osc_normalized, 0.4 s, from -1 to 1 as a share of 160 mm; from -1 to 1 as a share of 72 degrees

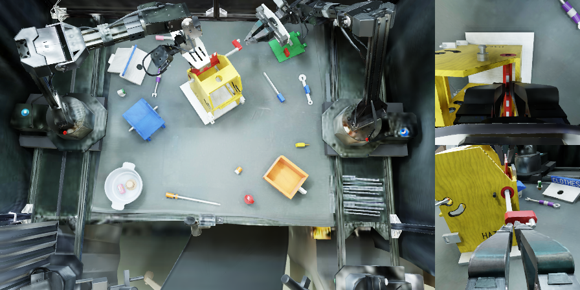R 258 -106 141, -56 83 0, 82 55 -12, 0. L 151 53 179, -13 -6 -99, 82 56 -14, 3. Camera -267 -11 1064, 19 0 -98, 2 -100 1

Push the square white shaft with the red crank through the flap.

[0.026, 0.011, 0.007, -0.002, -0.002, -0.018, 1.00, 0.000, 0.000, 0.000, 0.000, 0.000, 0.000, 1.00]
